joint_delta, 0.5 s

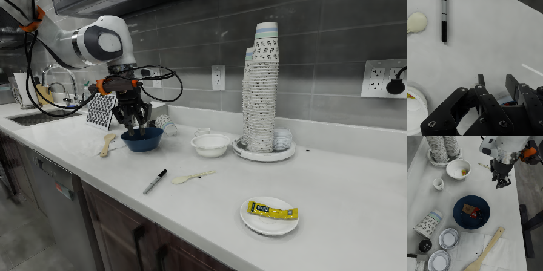R joints -14 5 20 -126 -10 132 -12, 544 39 123, 1 -7 -100, -43 90 -7, 38. Camera 136 -576 337, 74 59 -32, 61 -79 -5

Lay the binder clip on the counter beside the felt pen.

R557588514570443561589499
